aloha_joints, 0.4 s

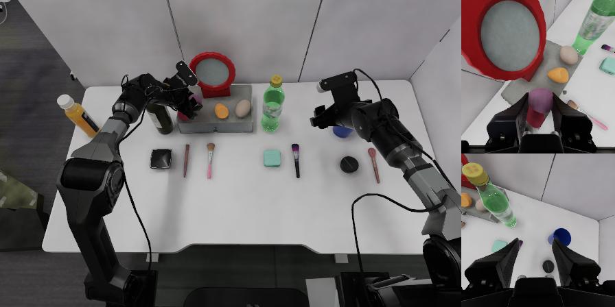R joints 16 95 -75 -8 40 1, 428 -208 218, 62 10 -78, 28 -95 9, 62. L joints -6 119 -99 -29 46 64, 517 165 140, 42 -41 -81, -81 -58 -12, 39. Camera 0 9 854, 43 5 -90, 2 -100 -5
[-0.111, 2.078, -1.726, -0.504, 0.799, 1.113, 0.39, 0.274, 1.651, -1.310, -0.134, 0.697, 0.019, 0.62]

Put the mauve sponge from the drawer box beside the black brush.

[-0.205, 2.010, -1.622, -0.379, 0.790, 0.875, 0.34, 0.426, 1.663, -1.292, -0.211, 0.728, 0.108, 0.63]
